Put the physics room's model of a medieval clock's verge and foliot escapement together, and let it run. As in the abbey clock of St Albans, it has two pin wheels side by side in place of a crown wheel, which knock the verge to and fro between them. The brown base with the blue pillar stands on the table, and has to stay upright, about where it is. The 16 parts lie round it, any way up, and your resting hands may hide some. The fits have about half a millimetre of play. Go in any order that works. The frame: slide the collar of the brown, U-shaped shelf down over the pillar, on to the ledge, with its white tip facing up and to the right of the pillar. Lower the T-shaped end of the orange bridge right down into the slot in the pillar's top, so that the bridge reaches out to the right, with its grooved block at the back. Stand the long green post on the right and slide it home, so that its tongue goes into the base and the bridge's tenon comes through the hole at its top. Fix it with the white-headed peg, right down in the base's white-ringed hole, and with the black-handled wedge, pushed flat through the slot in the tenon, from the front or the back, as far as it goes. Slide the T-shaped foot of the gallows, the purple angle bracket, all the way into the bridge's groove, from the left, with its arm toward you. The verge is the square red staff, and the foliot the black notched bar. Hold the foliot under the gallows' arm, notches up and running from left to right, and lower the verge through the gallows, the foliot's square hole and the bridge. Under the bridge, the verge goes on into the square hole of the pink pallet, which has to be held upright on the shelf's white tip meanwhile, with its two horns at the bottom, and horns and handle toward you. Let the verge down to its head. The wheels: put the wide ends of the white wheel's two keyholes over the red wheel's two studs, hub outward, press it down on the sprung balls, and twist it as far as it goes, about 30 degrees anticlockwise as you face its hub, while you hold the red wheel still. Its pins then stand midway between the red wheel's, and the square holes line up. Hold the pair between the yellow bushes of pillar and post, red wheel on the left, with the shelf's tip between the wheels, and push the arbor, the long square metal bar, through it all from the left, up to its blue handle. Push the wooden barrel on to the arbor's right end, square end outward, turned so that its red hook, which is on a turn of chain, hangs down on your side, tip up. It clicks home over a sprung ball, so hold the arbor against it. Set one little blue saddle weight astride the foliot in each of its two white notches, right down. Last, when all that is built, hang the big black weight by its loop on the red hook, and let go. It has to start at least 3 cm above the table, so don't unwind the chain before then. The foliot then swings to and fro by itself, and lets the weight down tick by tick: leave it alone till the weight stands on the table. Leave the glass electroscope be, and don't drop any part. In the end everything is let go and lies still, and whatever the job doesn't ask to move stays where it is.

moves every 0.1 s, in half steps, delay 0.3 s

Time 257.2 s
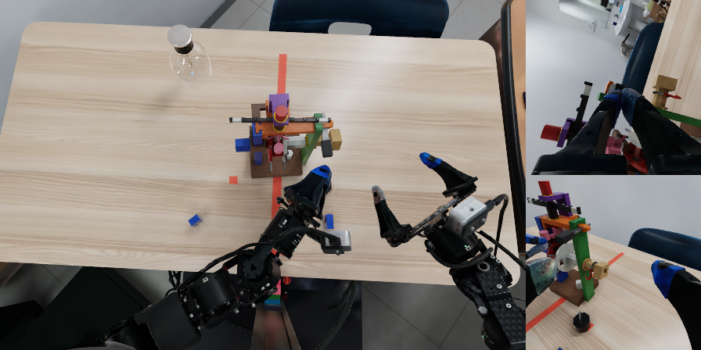C578 R553634282445500584584502555092e583604193 L528637284557501582526595481000e452629214

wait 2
L501502510
L499504520500498502500
L497500522
L499496520
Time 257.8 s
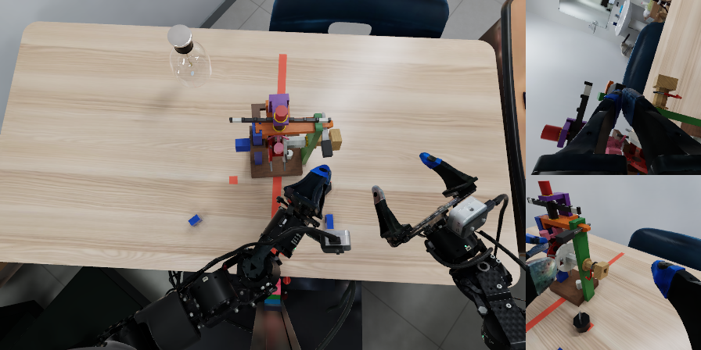C578 R553634282445500584584502555092e583604193 L527638284557501582525595481000e452629215

L501494516
L501494516
L499494514500498498500
L499494510
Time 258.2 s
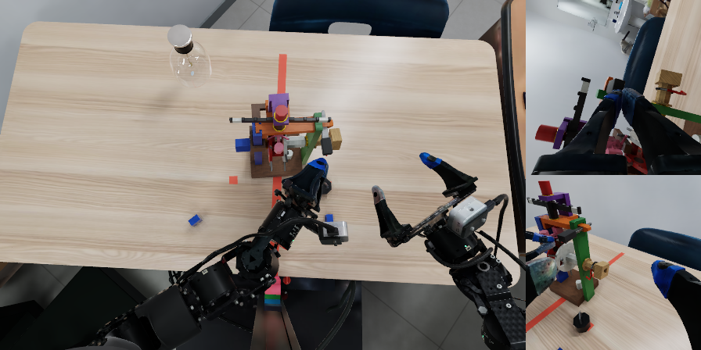C578 R553634282445500584584502555092e583604193 L527638288556502583524595482000e452629217

L502496494
L501498484
L503498484
L505500482
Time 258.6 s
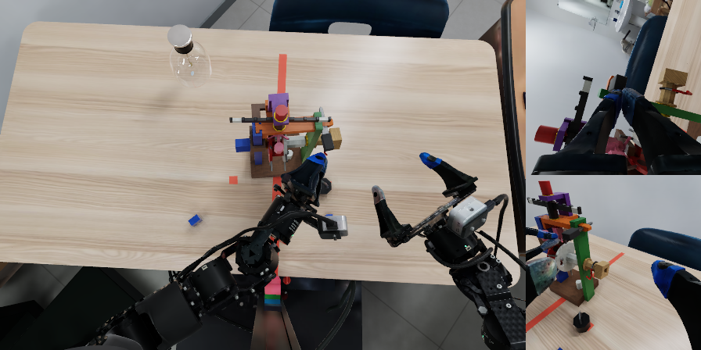C578 R553634282445500584584502555092e583604193 L526638290555502583525595482000e452630217

L505498482
L505498480
L505498480
L503500480
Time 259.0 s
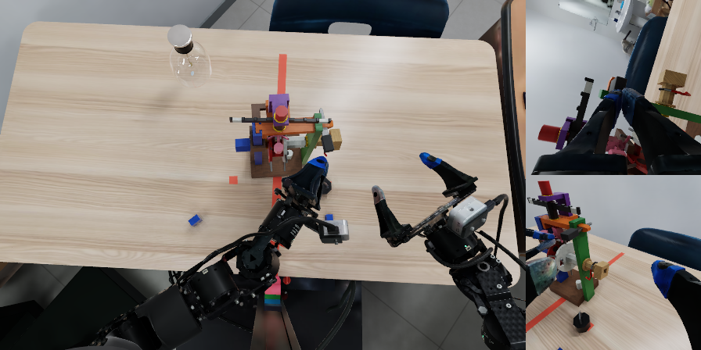C578 R553634282445500584584502555092e583604193 L527637288555501583525595482000e452630216

L503500482
L501500488
L502500494
hold
